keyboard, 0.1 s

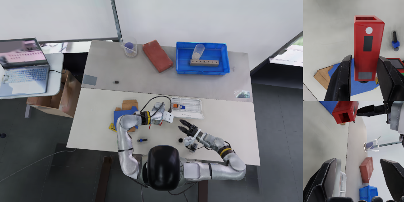R 174 937 185, -76 27 59, -1 -91 41, 53. L 30 952 209, -9 99 -9, -23 -11 -97, 26. Camera 1084, 1 95 32, 100 -1 0

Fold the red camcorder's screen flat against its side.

R> a11 f4 s2 i3 q2 j1 z4 L> x26
